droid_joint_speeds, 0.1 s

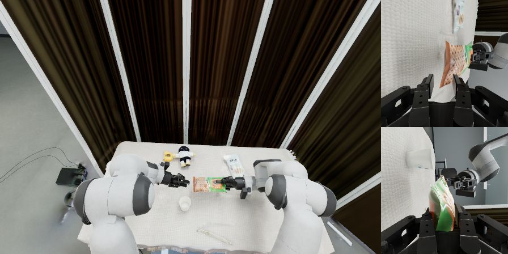R joints -16 39 4 -119 73 89 70, 492 -98 123, -6 100 -5, 4 6 100, 28. L joints 14 16 -9 -136 -73 116 11, 470 97 138, 4 -88 -47, 7 -47 88, 31. Camera -45 60 1150, 70 3 -72, 6 -100 3

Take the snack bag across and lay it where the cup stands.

[0.03, -0.27, 0.10, -0.27, 0.17, 0.07, 0.03, 0.67, 0.29, 0.27, 0.10, 0.20, 0.02, -0.80, 0.24, 0.34]
